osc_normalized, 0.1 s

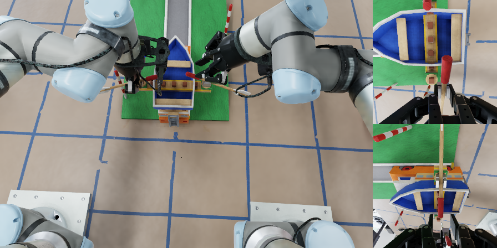R 419 -69 276, 11 58 -81, -99 -2 -15, 33. L 397 101 236, 14 0 -99, -99 -1 -14, 23. Camera -4 -44 900, 39 1 -92, 5 -100 1

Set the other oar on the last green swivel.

[0.000, 0.000, 0.000, 0.000, 0.000, 0.000, 0.22, 0.013, 0.001, -0.007, 0.000, 0.000, 0.000, 1.00]
